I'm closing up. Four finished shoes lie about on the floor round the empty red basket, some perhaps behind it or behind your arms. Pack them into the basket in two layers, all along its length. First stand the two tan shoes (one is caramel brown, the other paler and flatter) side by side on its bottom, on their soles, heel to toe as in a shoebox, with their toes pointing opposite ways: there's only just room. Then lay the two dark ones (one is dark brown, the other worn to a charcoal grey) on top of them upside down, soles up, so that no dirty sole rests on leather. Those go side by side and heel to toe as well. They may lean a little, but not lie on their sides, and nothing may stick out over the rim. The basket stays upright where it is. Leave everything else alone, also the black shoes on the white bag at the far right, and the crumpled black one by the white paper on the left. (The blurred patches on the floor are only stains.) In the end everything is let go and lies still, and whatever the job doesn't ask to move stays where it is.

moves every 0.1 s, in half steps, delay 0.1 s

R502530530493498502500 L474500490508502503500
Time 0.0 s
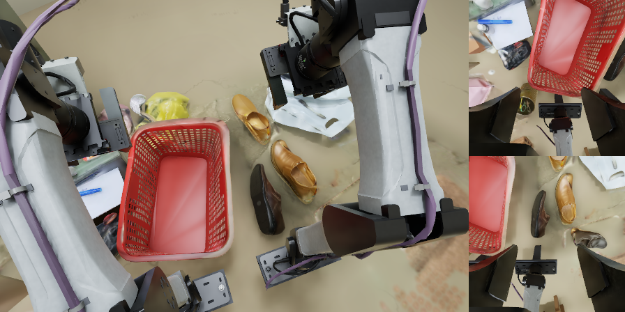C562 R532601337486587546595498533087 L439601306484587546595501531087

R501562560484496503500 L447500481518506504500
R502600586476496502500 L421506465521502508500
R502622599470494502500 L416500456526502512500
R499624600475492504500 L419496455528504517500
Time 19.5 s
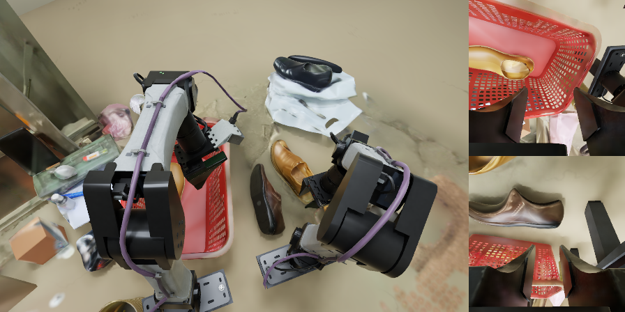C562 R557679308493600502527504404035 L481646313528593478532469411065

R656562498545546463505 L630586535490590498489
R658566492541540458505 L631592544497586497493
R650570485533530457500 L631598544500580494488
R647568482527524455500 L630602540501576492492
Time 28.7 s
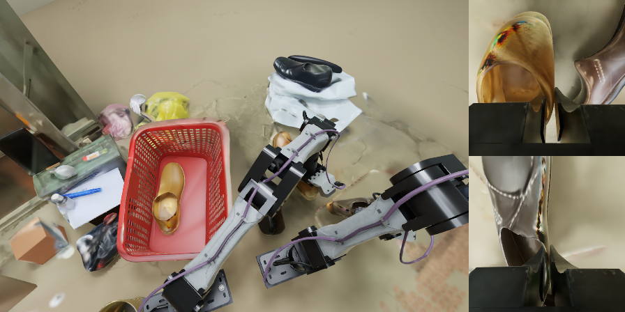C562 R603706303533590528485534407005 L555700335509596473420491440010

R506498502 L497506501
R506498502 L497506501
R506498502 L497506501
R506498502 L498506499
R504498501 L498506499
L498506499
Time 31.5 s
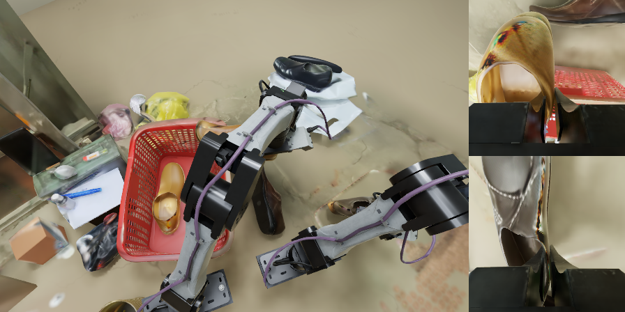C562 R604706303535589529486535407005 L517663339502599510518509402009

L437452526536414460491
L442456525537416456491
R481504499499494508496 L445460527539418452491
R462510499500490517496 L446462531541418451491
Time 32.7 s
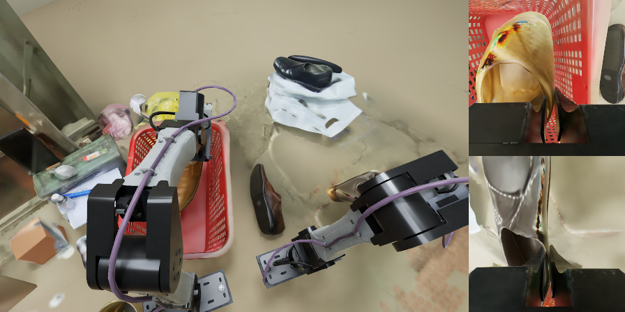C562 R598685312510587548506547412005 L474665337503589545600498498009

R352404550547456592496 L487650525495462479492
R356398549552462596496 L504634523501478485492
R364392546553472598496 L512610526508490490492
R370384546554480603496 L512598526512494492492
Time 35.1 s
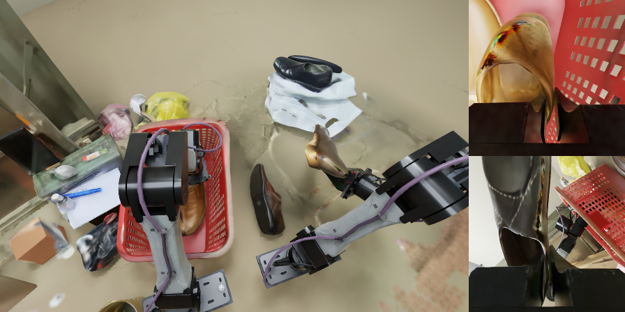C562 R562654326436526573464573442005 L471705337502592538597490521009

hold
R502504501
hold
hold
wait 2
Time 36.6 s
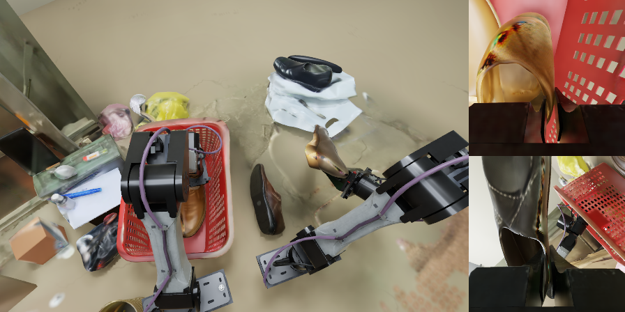C562 R562654326436527572465573441005 L471709335502593536597490521009

L491522512506504502492
L486516514506504502492
L486510516506504502492
L484510515506502502492
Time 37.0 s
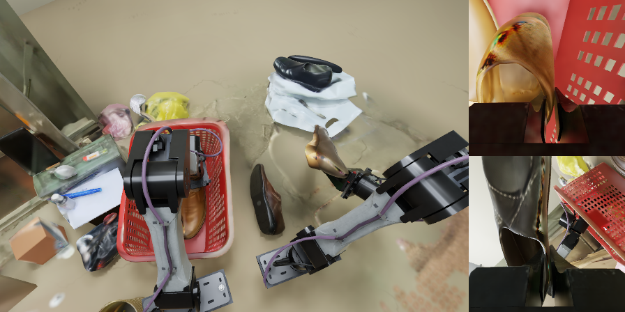C562 R562654326436527572465573441005 L471712335502594535597490520009

L482510515506502502492
L482508515506502502492
L479504516508502503520
L476500519508502503520
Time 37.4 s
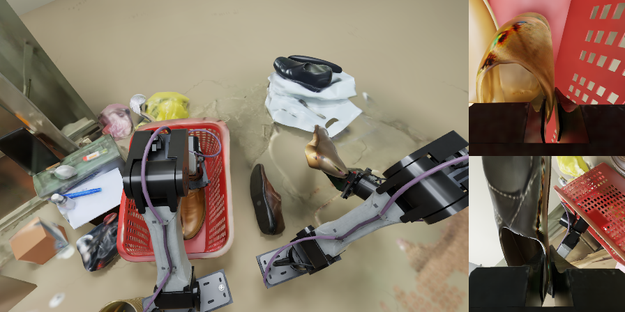C562 R562654326436527572465573441005 L471712334504594535597489520010

L477504504500504504516
L485510488492504504500
L492482486494506504500
L492452486495504502500
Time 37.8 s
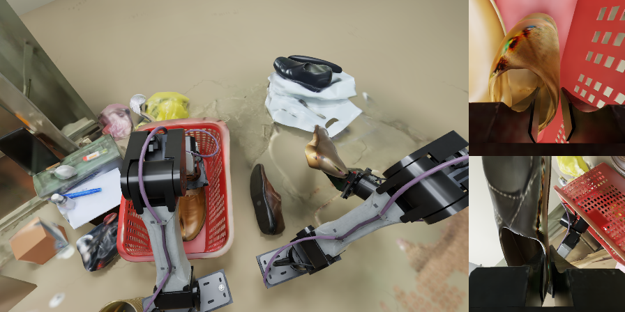C562 R562654326436527572465573441005 L469712334503594535597489520028

L497420486496500499500
L501396485498496493500
L501366503506488485500
L501348515506482477500
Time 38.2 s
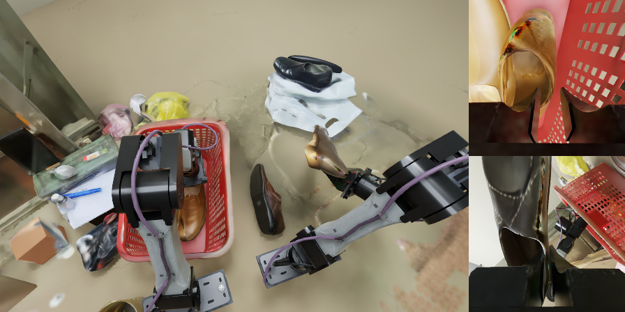C562 R562655326436527572465573441005 L469701333504594534597489519028

L520334522508484477500
L541324532512488479500
L564330530516490487500
L575340528515488493500
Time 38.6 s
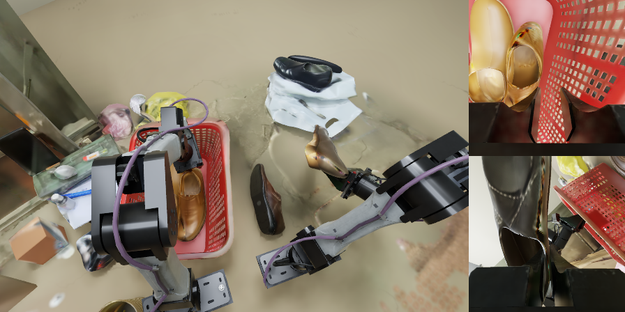C562 R562655326436527572465573441005 L470676338509591541595479525028

L606354543528490489500
L620360563540486483500
L636394565544482474513
L646420571547478466513
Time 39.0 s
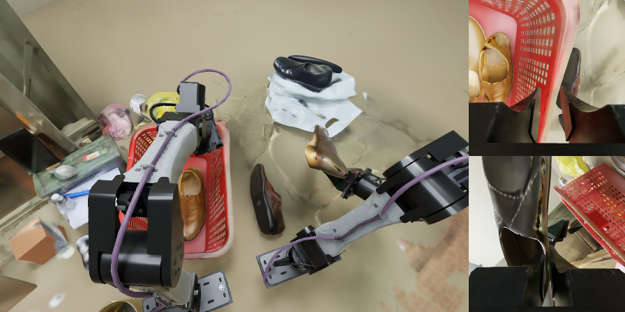C562 R562655326436527572465573441005 L488657343515584552593470522030

L651456583549472454520
L651486588548468445512
L646498573543474430518
L647494565539480418512
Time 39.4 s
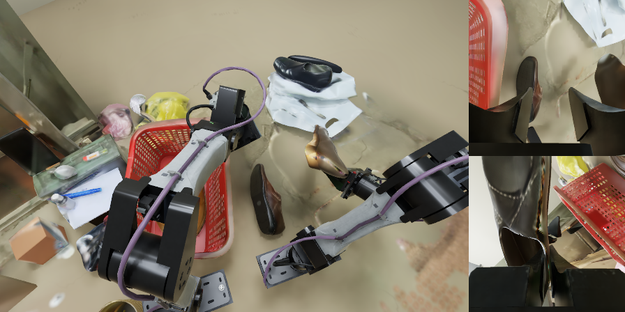C562 R562655326436527572465573441005 L513654348527571565583449522054

L635492533524492413519
L633486510512504409512
L602470501496518411518
L573458499486528416512
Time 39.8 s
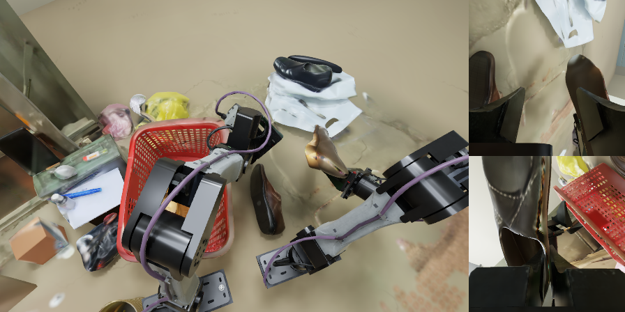C562 R562655326436527572465573441005 L531662349545557569559424525076

L554450486471540423509
L542450473460546430500
L541438470459554432500
L540432461458560434500
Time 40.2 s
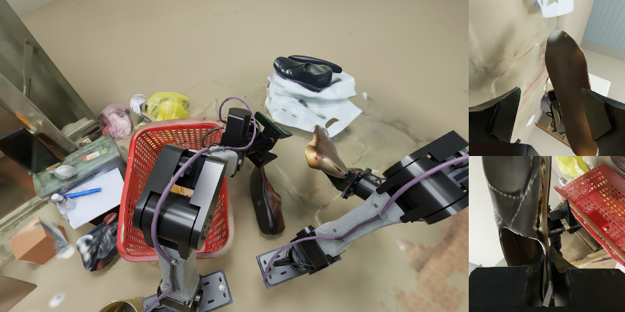C562 R562655326436527572465573441005 L538660346572548551534412533086

L534438470461562437500
L527444480462560441500
L527472484469554452500
L527496480472546460500
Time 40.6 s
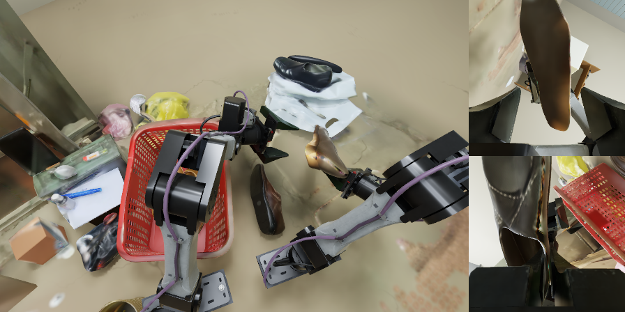C562 R562655326436527572465573441005 L543653345593530522518412543086

L518502479482532474500
L510496484492520482500
L504482495502512488500
L504478501508510490500
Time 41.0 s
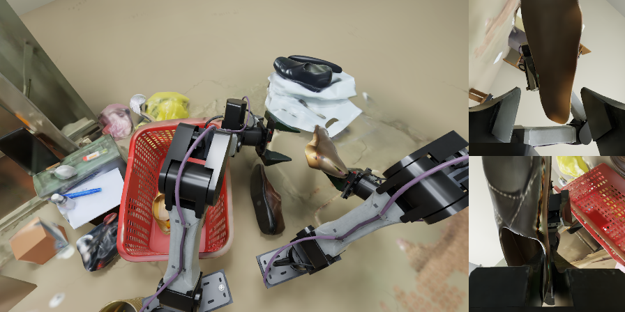C562 R562655326436527572465573441005 L545655342597522507515417553086

L505482504507508492500
L504484506507506492500
L503492503507504494500
hold
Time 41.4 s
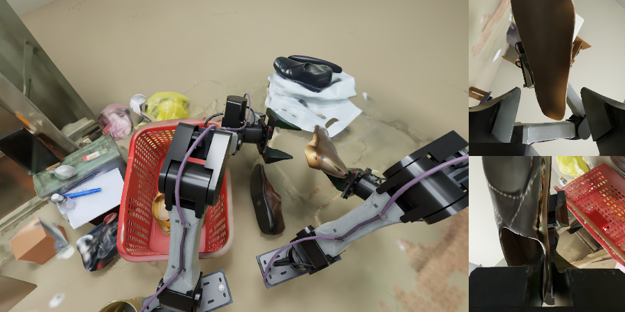C562 R562655326436527572465573441005 L545653343598519505513415551086

L502504501
L502504501
hold
hold
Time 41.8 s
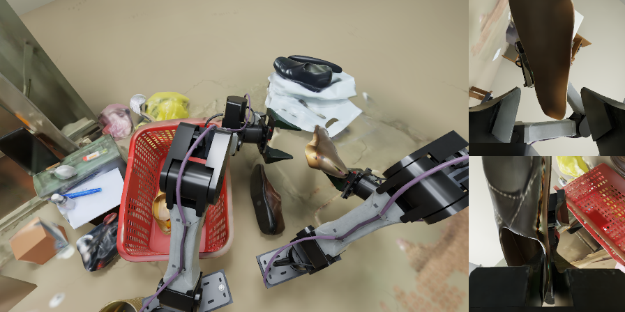C562 R562655326436527572465573441005 L545653343598517504513414550086

hold
L507506498497500497500
L515512495495500492500
L522524498493498491500
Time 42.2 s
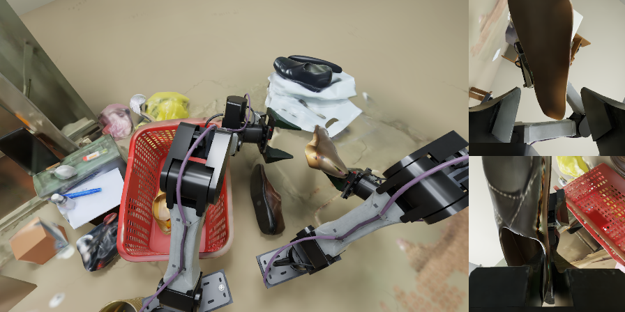C562 R562655326436527572465573441005 L546653343599516505512414550086

L525532496492498493500
L529520490493500495500
L533502485497502497500
L524494487
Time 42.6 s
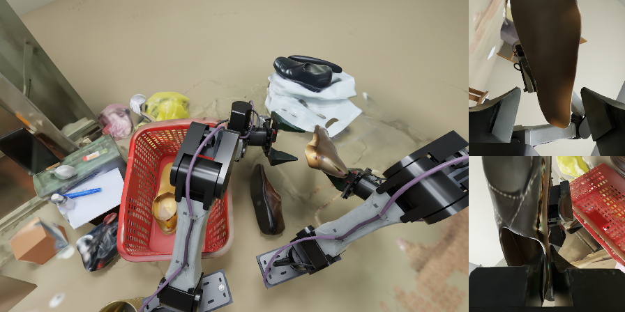C562 R562655326436527572465573441005 L550656343599512503509415552086

L514496492
hold
L499502504
L499504502
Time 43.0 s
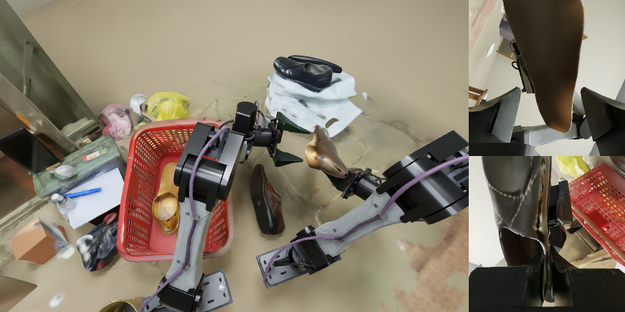C562 R562655326436527572465573441005 L553655341599511501509415551086

L497504503
L497504501
L497506501
L499504502
hold
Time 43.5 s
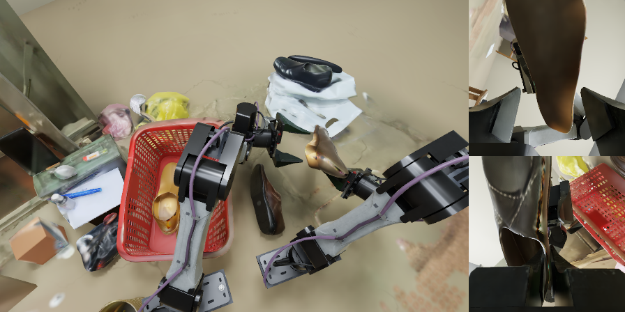C562 R562655326436527572465573441005 L552656341599511502509415552086

L499498504
hold
L500496500
L501496498
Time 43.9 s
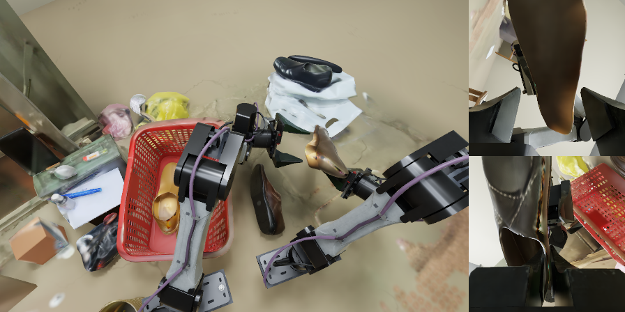C562 R562655326436527572465573441005 L552656341599512503509415552086

L500496500
L500494500
L500494500
L500494500
L500494500
L500494500
L500494500
L500494500
L500494500
L500494500
L500494500
L508490503503498499500
L516484504501496496500
L527484501
L538486495
L550492486
L554496481
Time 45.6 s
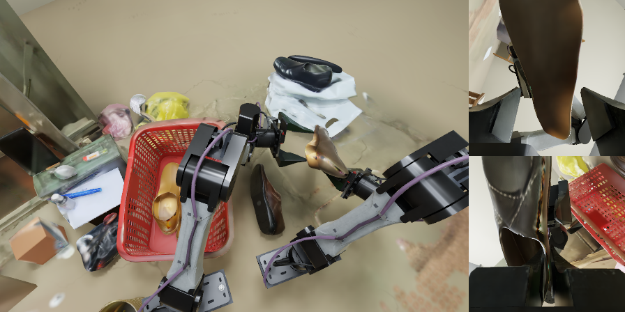C562 R562655326436527572465573441005 L556655341599511504507415552086

L549498484502498501500
L542500485
L524500494
L513498500
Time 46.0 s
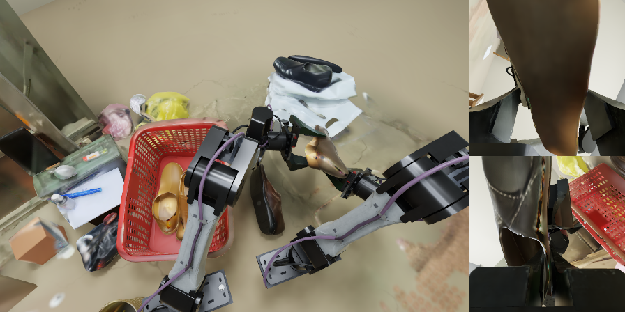C562 R562655326436527572465573441005 L563654338599511503508415552086

L503500503502498501460
L503502503502498501460
L502500501502498501460
L502496501502500501460
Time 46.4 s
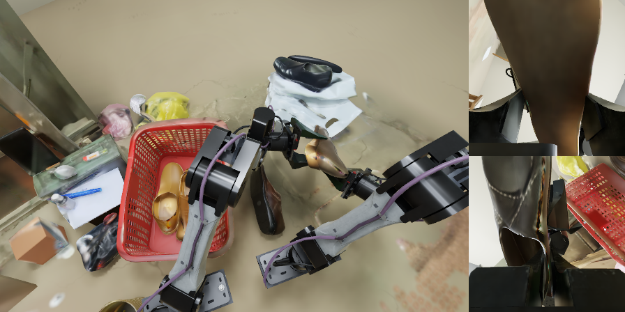C562 R562655326436527572465573441005 L564654338599511504508415552071

L502500501502500501460
L502502501502500501460
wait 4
R500498500500500500523
R500498500500502500523
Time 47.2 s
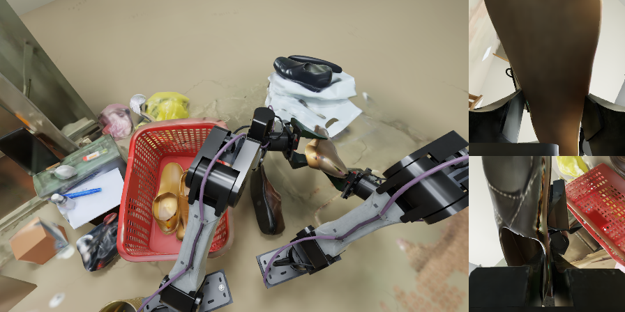C562 R562655326436527572465573441007 L564654338599511504508415553071

R500500500498500499519 L501504496499502502490
R495506496 L500502489500506500490
R496508494494496498500 L477484504503506497490
R496506494494496498500 L453466523508506495490
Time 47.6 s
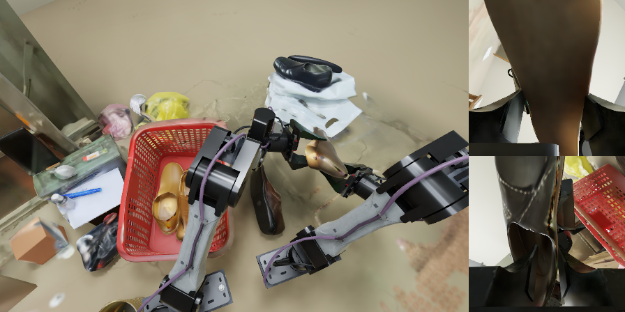C562 R562654327437525574463574444027 L564656338599514504509417555071

R496506494494496498500 L440468531508508495490
R498506495 L427472541508508495490
R497504497 L422480550510504497490
R497504497 L424492549511502500490
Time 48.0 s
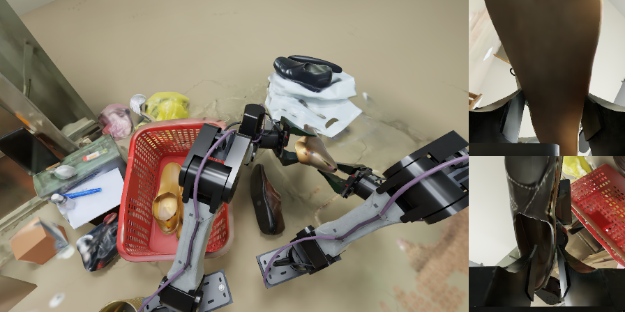C562 R562654326436526573464574443028 L556657343599515506509418556070

R497502497 L415486522517492517490
L403478496522480534490
L387464465531474550490
L381450448540472559490
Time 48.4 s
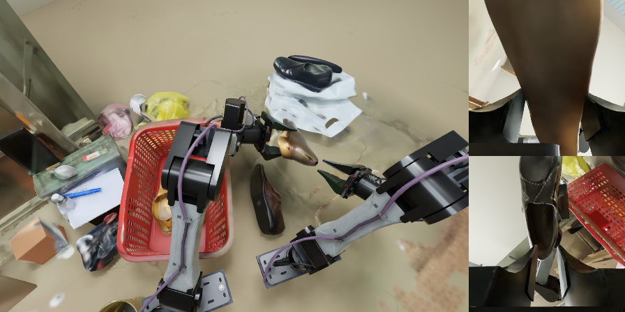C562 R562654326436527572465573441028 L542658347595527516514417553070

R505520498501496485500 L381456441547480569490
R508540495501492473500 L382478437543484573490
R504550508510478448500 L380500432536492581490
R497554520517464430500 L376512425529496583490
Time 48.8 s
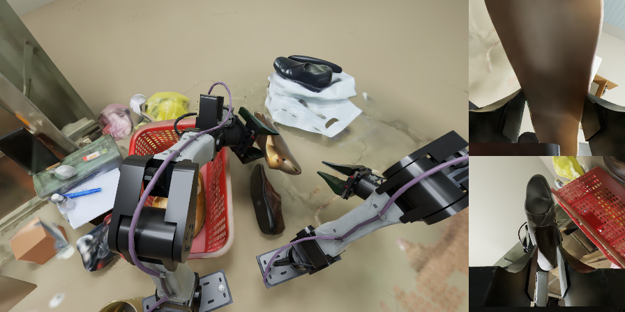C562 R562657325436531570471575440028 L524648339578550538537414536070

R479562528522452423505 L371506427521502587490
R472572530521448425500 L368496430519504588490
R473582533523448425514 L363494437509510591490
R477586534528446425511 L359492444503512591490
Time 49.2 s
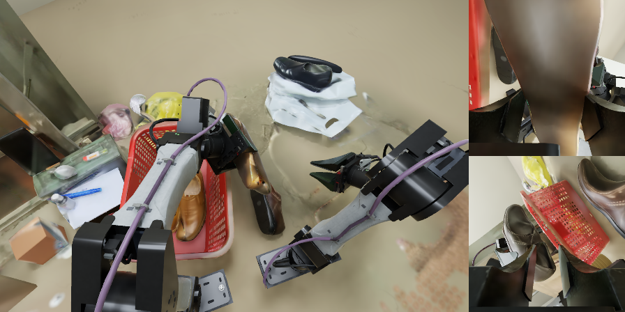C562 R556664329433548557511582444034 L506647327551573546570434526070

R482584542533446421518 L355494459500514592490
R485582552538444420512 L353494471502516592490
R485582558542446420518 L359514484511518591490
R486580567546446421512 L365530495520518590490
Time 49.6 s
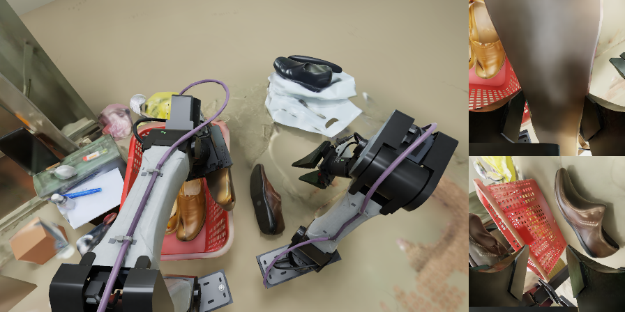C562 R549676332436564542552576462056 L487649320519588543593471520070

R480588565547448426514 L386560490526516580490
R475592568546448427507 L406584483527514572490
R460590562543452441500 L441602498519512552490
R450590554541456453500 L467606520517508534490
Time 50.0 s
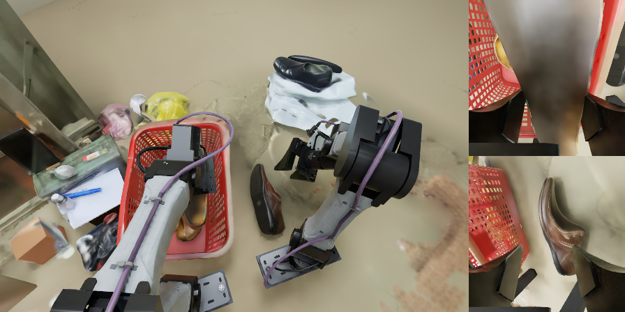C562 R540688337447577535580559492071 L472663310492590544600505509070

R455582537527466472500 L488592545518504520490
R464570523517476483500 L495586547519498511490
R487544525515486488500 L497570544517496506490
R499526525514492492500 L498558540517494506490
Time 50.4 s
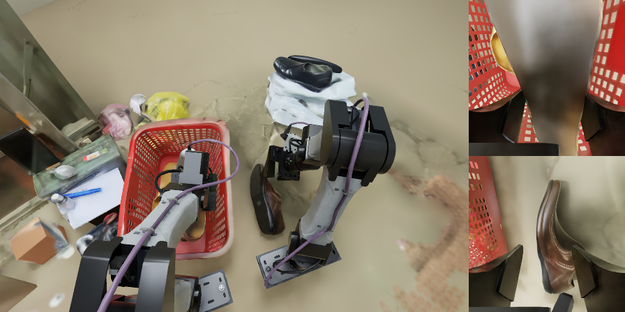C562 R531699337450581530586549510071 L471681307487590542599513503070

R506516525513496494500 L496546533513494505490
R505514521512496496500 L498542523511494506490
R504514518510496495500 L495524519509492505490
R504514518510496495500 L493512519509492503490
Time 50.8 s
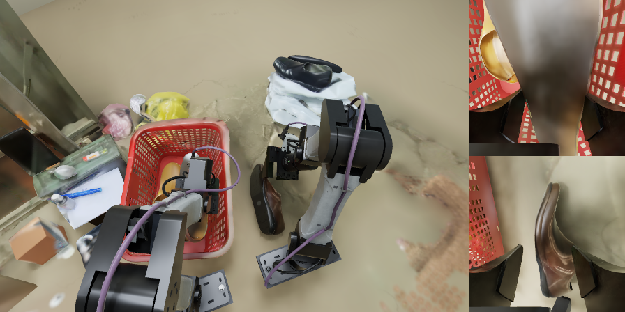C562 R531700338451581531587548511071 L471689308486589543599514502070

R503510516510496495500 L492502521509492503490
R501506513508496496500 L491502518509492503490
R500500511507496498500 L491504514507492505490
R500502504 L490504511507492505490
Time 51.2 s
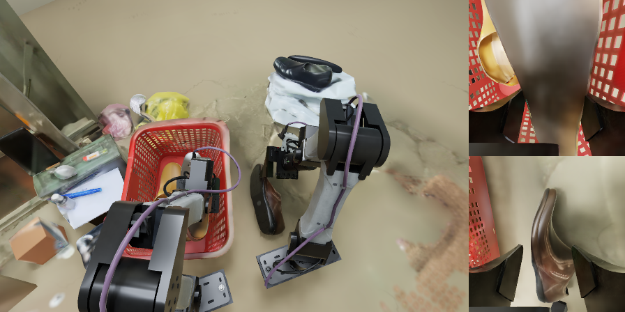C562 R531702340452581533588546514071 L471690309486588545599514503070

L490504509505492504490
L494502504503494503490
L497502503
hold
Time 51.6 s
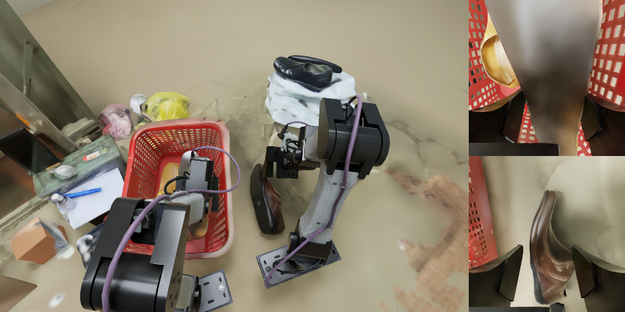C562 R531702340452581534588546516071 L470690311483587546599515506070

hold
hold
hold
R494500528500510500500 L504506501
R488504555502520501500 L507512505503500499490
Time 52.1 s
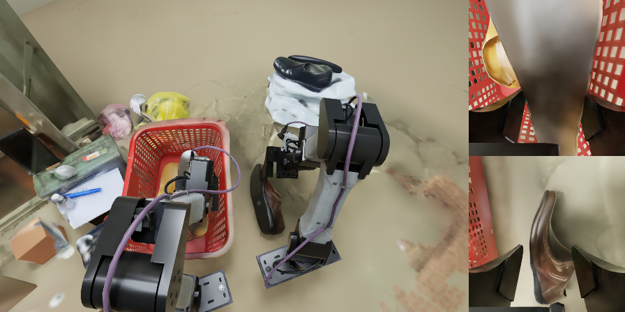C562 R531702340452581534588546516071 L470690311483587547598516507070

R473530550500518500500 L509518503
R462554533499516502500 L509520503
R466562511496512500500 L507518505503500499490
R473554505496510500500 L502516505
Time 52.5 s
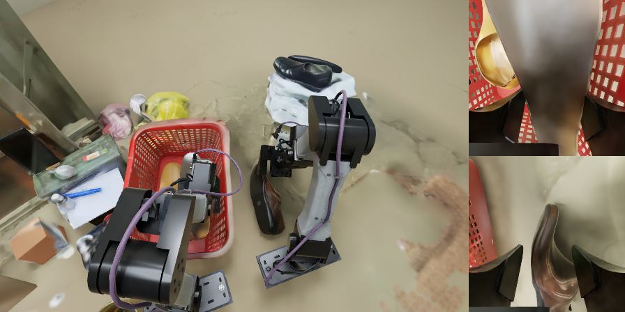C562 R526709344453581533588546512071 L472694310483587546599516506070

R484536503498510499500 L501514503502500501490
R488526498498508499500 L500514500
R494514500500508500500 L501510498
R498508499500508500500 L501508498
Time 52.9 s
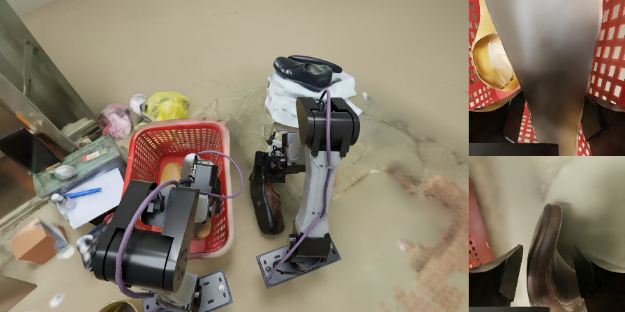C562 R523715342453582531588547510071 L472695311482586547598517507070

R500502500500508500500 L501508496
R501502498498508499500 L501506496
R502504494496506499500 L501506496
R500504494496506500500 L501506496
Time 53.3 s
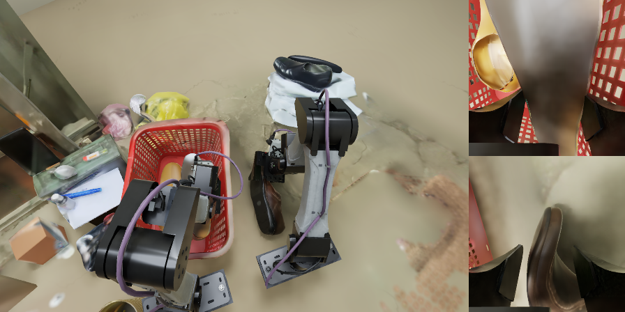C562 R522716343453582533588546510071 L471696311482586548598517507070

R500504494496504500500 L501506496
R500502494 L503506497
L503504497
L503504497
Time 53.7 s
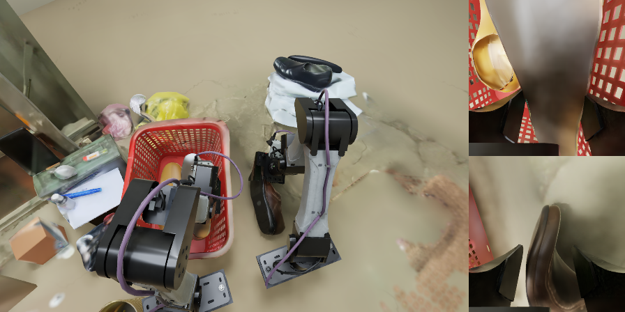C562 R522716342454582532588547507071 L471696311482586548598517507070

L503504497
L503504497
R500500500500500500460 L494500498497500497514
R500500500500500500460 L487498500497500497509
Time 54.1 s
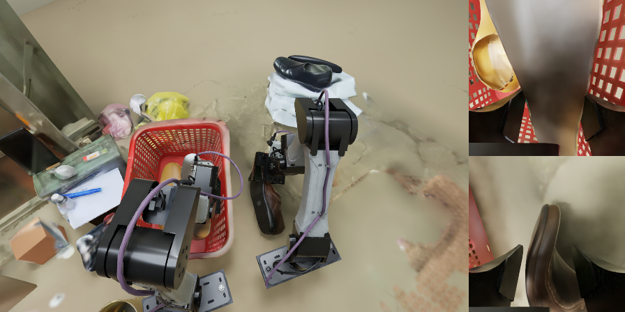C562 R523716342454583532588547507064 L471696311482586548598517507070

R500500500500500500460 L490498498497502497517
R500500500502498501460 L492498497496502499507
R498500499502498501460 L495498496496504499505
R497500501502498501460 L498498495
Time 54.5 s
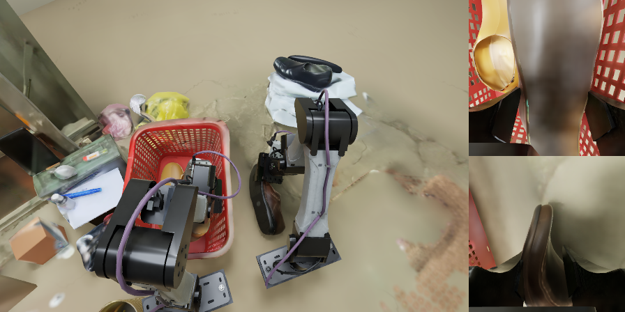C562 R523716342454583532588546506043 L470696311482586548598516508086

R500500500502498501460 L500498496
R499500502 L498498495
R499488487496498500490 L497488484492500499500
R500476470489498500490 L494478475487498500500
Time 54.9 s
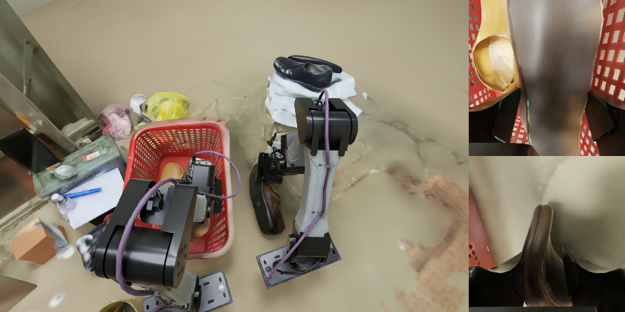C562 R523716342454583532588546506043 L470696311483586548598516507087

R503452463485498501490 L505458476489498502500
R506428462485500501490 L514442484491500501500
R507404505499500502490 L517424483490500503500
R506394541513502500490 L516416469488498504500
